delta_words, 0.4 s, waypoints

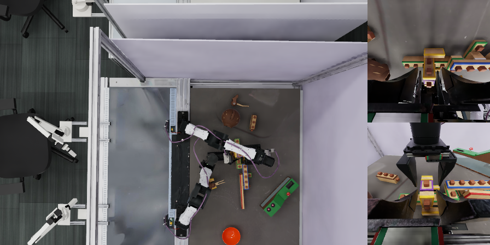R 291 1935 -159, 100 1 7, 7 0 -100, 52. L 334 1933 -156, 1 100 -1, 9 -1 -100, 67. Camera 2009, -3 100 2, 100 3 0

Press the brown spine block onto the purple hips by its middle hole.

R close 52 L right 0 open 1
